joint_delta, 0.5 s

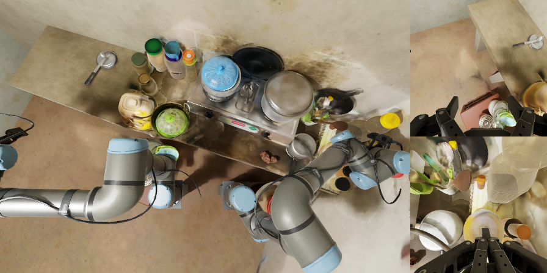R joints -147 -96 -103 -56 102 -37, 245 -734 227, 32 -11 -94, -33 -94 0, 0. L joints 0 -94 -81 -85 71 41, 223 763 399, 35 19 -92, 71 -70 13, 88. Camera 73 -14 1192, 23 0 -97, 2 -100 0

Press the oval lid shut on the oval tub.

R509479486535498509501
